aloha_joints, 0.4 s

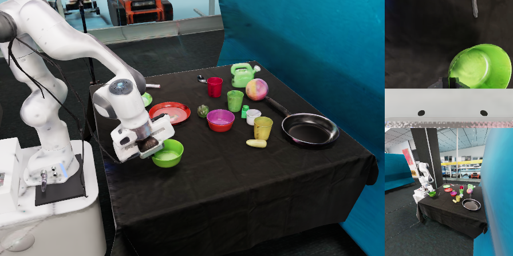R joints -21 -12 -29 -145 12 141 68, 320 -342 126, 23 5 -97, 96 16 24, 2. Camera 168 -1248 850, 26 78 -57, 95 -32 -1
[-0.372, -0.218, -0.500, -2.523, 0.203, 2.459, 1.185, 0.02]

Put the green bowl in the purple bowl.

[-0.346, -0.202, -0.429, -2.509, 0.212, 2.474, 1.273, 0.00]
